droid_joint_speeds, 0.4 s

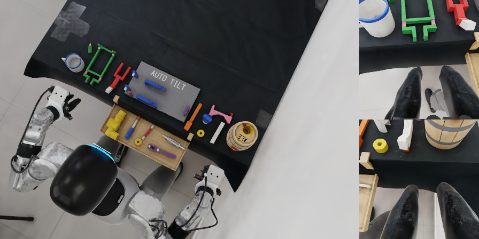R joints 22 -26 -32 -46 24 64 23, 198 -254 63, 73 8 -68, 9 -100 -1, 21. L joints 30 25 34 -38 -27 51 -24, 178 287 65, 74 -4 -67, -3 -100 3, 21. Camera 101 -177 1220, 16 9 -98, 49 -87 0

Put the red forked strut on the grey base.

[-0.67, -0.20, -0.10, -0.30, 0.35, 0.56, 0.03, 0.75, -0.41, 0.25, 0.17, -0.36, -0.35, 0.40, -0.01, 0.74]
